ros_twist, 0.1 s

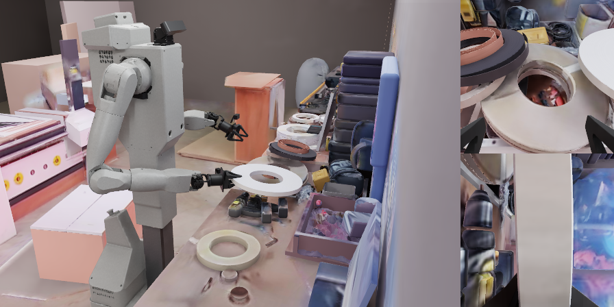R 428 70 126, 84 53 -5, 4 2 100, 23. L 333 434 215, 91 -1 -40, -1 -100 0, 89. Camera 991 -1667 922, -31 89 -34, 94 33 0

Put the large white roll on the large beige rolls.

right_twist: {linear: {x: 0.017, y: 0.101, z: -0.015}, angular: {x: 0.03, y: 0.08, z: 0.05}}
right_gripper: {position: 0.000}
left_twist: {linear: {x: 0.000, y: 0.000, z: 0.000}, angular: {x: 0.00, y: 0.00, z: 0.00}}
left_gripper: {position: 0.089}
